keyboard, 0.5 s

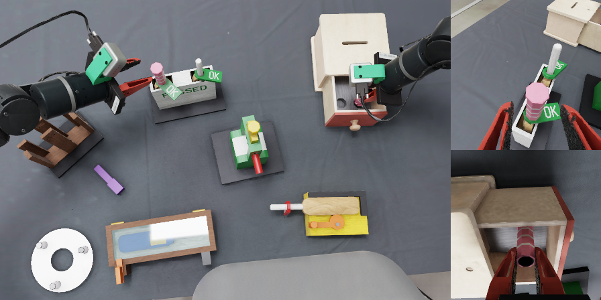R 313 814 309, -26 96 0, -2 0 -100, 20. L -163 696 305, 71 50 49, 57 -1 -82, 38. Camera 921, 0 98 22, 100 0 0

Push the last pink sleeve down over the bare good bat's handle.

R> r24 x20 L> x1
